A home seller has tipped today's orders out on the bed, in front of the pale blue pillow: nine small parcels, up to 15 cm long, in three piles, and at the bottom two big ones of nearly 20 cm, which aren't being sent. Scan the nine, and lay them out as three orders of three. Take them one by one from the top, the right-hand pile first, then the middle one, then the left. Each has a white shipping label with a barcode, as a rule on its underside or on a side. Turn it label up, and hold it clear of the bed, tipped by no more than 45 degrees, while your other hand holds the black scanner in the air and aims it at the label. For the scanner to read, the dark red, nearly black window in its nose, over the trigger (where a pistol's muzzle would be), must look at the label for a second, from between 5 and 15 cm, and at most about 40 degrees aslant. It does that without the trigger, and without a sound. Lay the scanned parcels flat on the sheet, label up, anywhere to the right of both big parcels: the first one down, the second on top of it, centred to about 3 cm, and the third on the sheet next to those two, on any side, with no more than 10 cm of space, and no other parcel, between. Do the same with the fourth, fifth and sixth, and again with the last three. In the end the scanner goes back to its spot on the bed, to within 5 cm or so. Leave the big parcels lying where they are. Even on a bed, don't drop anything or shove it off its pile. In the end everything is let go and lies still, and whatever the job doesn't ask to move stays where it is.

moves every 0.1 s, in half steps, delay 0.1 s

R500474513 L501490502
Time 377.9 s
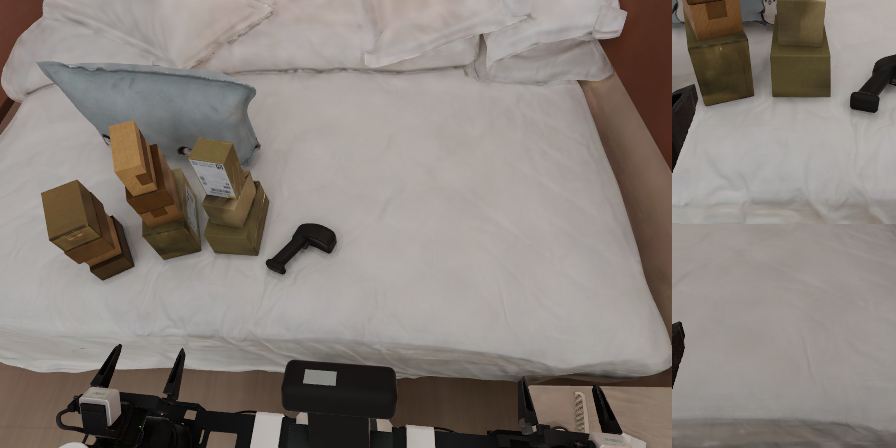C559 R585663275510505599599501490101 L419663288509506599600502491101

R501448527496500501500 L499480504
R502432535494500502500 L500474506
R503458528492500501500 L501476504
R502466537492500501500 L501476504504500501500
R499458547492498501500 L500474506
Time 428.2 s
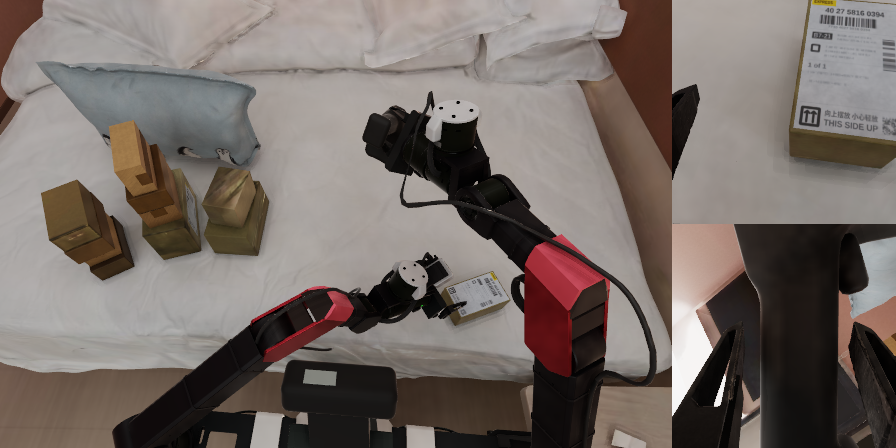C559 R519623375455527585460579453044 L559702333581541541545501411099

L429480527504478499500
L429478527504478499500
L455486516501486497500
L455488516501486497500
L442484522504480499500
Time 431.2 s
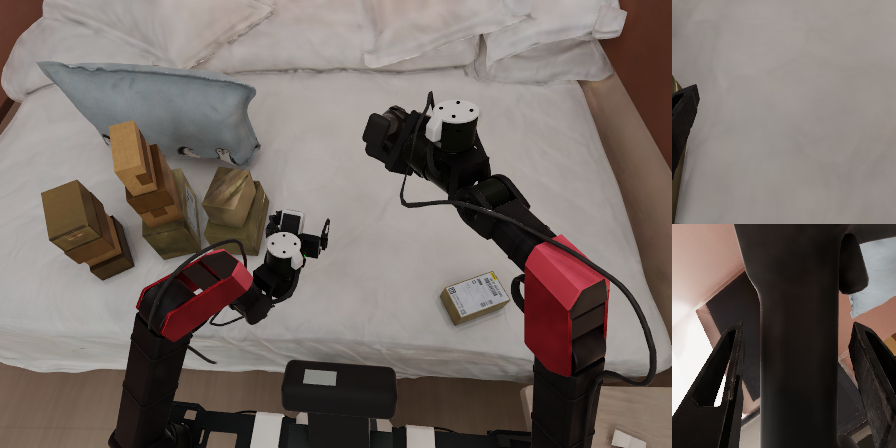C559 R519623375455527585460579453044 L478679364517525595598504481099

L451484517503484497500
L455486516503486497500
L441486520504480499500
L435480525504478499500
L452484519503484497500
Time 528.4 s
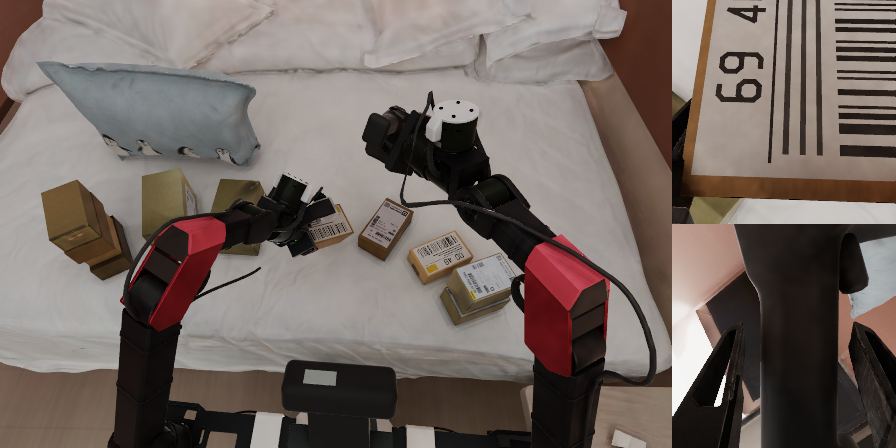C559 R519623375455527585460579453044 L482690360528585544545529416080

L556476521514484466490
L555478519514484468490
L555480519514484468490
L536486511510490480490
L529486511509492482490
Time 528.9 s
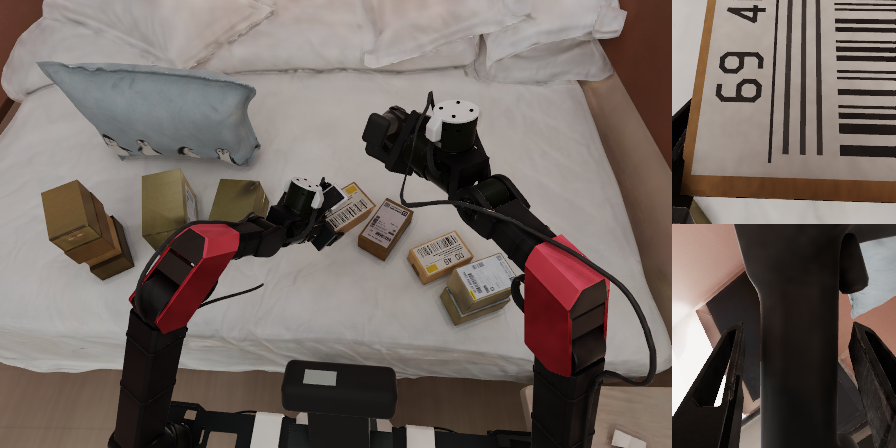C559 R519623375455527585460579453044 L494686365542570557564522426080

L532482514507488478490
L537480515509490478490
L525486506508496487490
L519486506507496489490
L517486507504494488490
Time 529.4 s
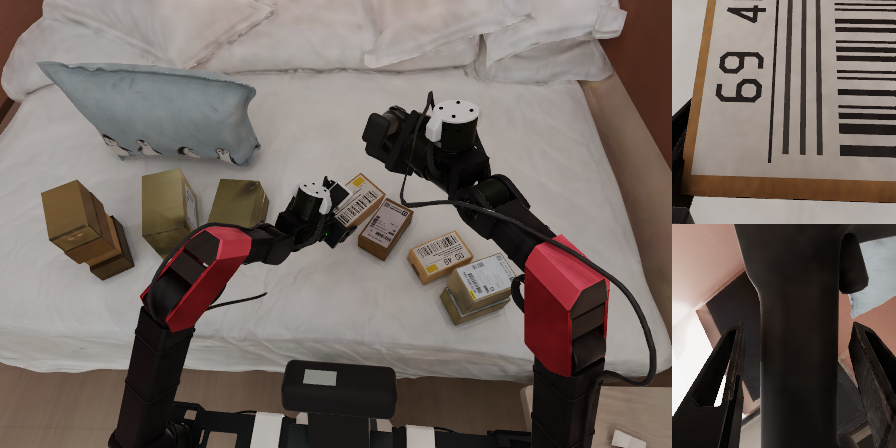C559 R519623375455527585460579453044 L500685367546562564572516433080

L520484508506494487490
L521484505506494487490
L519484506506496487490
L519486506507496489490
L517486505505496490490
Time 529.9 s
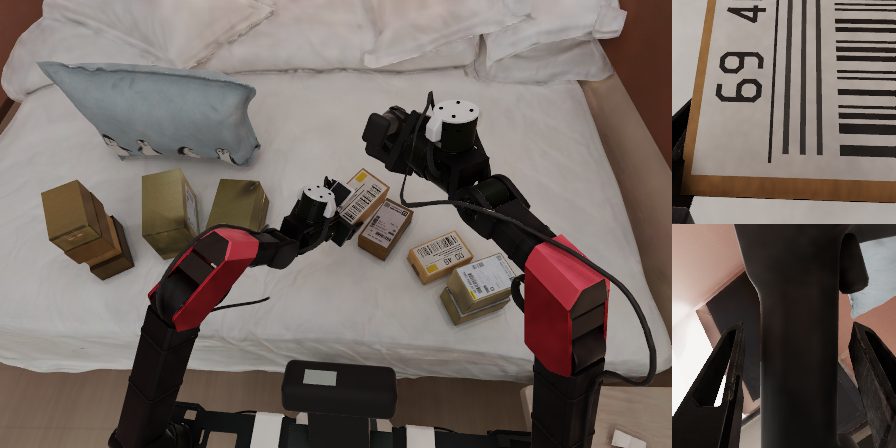C559 R519623375455527585460579453044 L503684369547556568577512437080

L513486502504498492490
L509486501
L505486502
L503486501
L503486501
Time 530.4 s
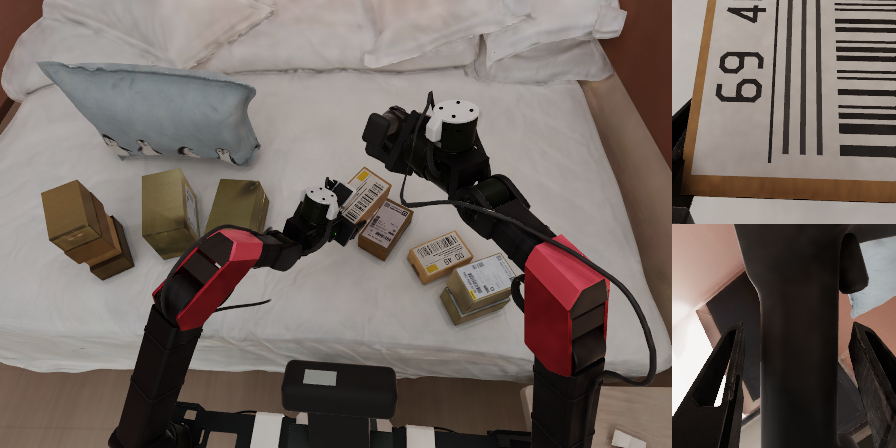C559 R519623375455527585460579453044 L505684369548554569578511438080

L504486501
L503486501
L503490501
L503494501
L502496499
